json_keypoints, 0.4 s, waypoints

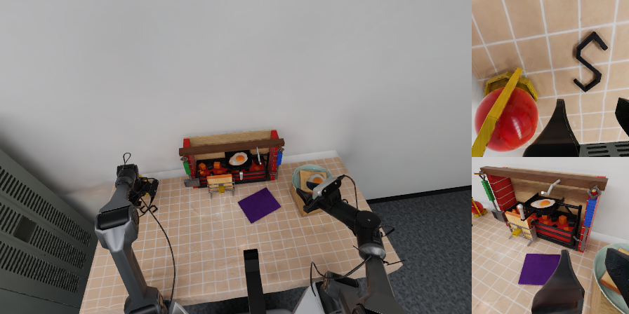R 281 -244 265, 82 46 -33, 48 -87 -1, 42. L 425 415 65, 3 16 -99, -99 12 -1, 55. Camera -121 14 939, 65 -4 -76, -10 -99 -3
{"right": {"points": [181.9, -298.9, 304.7, 265.6, -216.7, 265.1, 295.5, -270.6, 264.3]}, "left": {"points": [420.6, 396.2, 183.8, 387.2, 420.2, 65.0, 461.9, 410.8, 65.9]}}

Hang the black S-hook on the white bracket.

{"right": {"points": [182.5, -298.9, 305.7, 266.0, -217.1, 264.8, 295.8, -271.0, 264.2]}, "left": {"points": [418.4, 395.5, 181.0, 383.8, 418.1, 62.1, 459.0, 408.4, 62.5]}}
